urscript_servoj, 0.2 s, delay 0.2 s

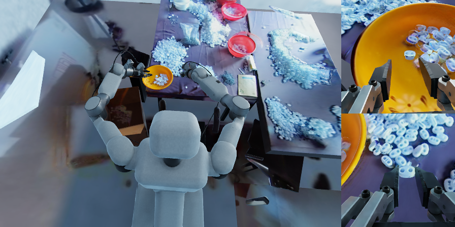R joints 17 66 -59 59 87 -35 6, 782 -31 47, 60 35 -72, 50 -87 0, 23. L joints -11 -51 49 -44 -53 15 50, 751 218 59, 47 -62 -63, -79 -61 0, 35. Camera -180 2 1174, 46 2 -89, 7 -100 1
servoj([0.2928, 1.1454, -1.0340, 1.0253, 1.5252, -0.6057, 0.1021]) # right
rq_move(197) # right
servoj([-0.1940, -0.8857, 0.8487, -0.7758, -0.9275, 0.2577, 0.8749]) # left
rq_move(167) # left

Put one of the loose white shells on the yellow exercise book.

servoj([0.3324, 1.1295, -1.0657, 1.0476, 1.5636, -0.5902, 0.1064]) # right
rq_move(255) # right
servoj([-0.2108, -0.8718, 0.8449, -0.7982, -0.9292, 0.2661, 0.8812]) # left
rq_move(165) # left
